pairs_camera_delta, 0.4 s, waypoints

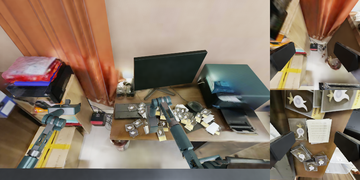R 99 246 880, 0 63 77, 11 77 -63, 80. L -427 104 889, -3 -12 99, 100 -1 3, 80. Base. Camera 876, 1 -63 -77

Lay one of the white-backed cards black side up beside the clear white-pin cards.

R: position x=+2 y=+6 z=+0 rotation rx=+0.2 ry=-0.1 rz=-0.7 grip=-14 | L: rotation rx=+0.2 ry=+0.0 rz=+0.0 | base forward=+0 left=+0 turn_left=+0.0
